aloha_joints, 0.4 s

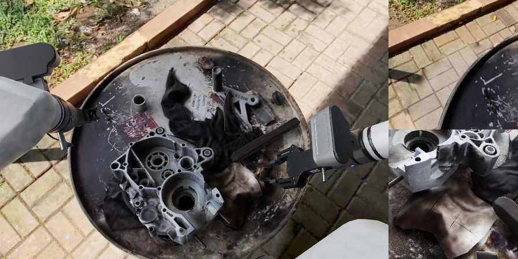R joints -3 74 -110 -124 -113 -59 158, 251 -174 40, 28 45 -85, 84 -54 -1, 40. L joints -61 -85 116 72 124 75 -214, 524 171 102, 45 -7 -89, -15 -99 1, 19. Camera 142 83 644, 42 -20 -89, -43 -90 0
[-1.067, -1.477, 2.019, 1.248, 2.171, 1.308, -3.742, 0.31, -0.052, 1.291, -1.914, -2.172, -1.974, -1.036, 2.753, 0.65]

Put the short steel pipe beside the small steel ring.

[-0.945, -1.346, 1.965, 1.403, 2.105, 1.348, -3.710, 0.32, -0.041, 1.315, -1.932, -2.155, -2.001, -1.033, 2.756, 0.64]
